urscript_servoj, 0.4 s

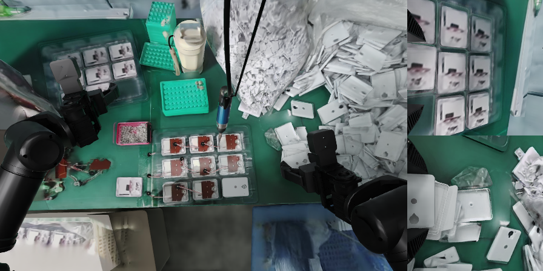R joints -85 -70 91 -91 -93 54 -8, 528 -404 24, 44 9 -90, 27 -96 3, 71. L joints -67 12 -45 -49 79 42 53, 736 167 51, 66 16 -73, 24 -97 0, 82. Camera 413 -138 755, 25 0 -97, 0 -100 0
servoj([-1.4904, -1.2168, 1.5935, -1.5797, -1.6214, 0.9462, -0.1354]) # right
rq_move(62) # right
servoj([-1.1650, 0.2065, -0.7843, -0.8571, 1.3872, 0.7348, 0.9250]) # left
rq_move(34) # left

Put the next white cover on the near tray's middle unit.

servoj([-1.5383, -1.2118, 1.5602, -1.6103, -1.7601, 1.0317, -0.2701]) # right
rq_move(76) # right
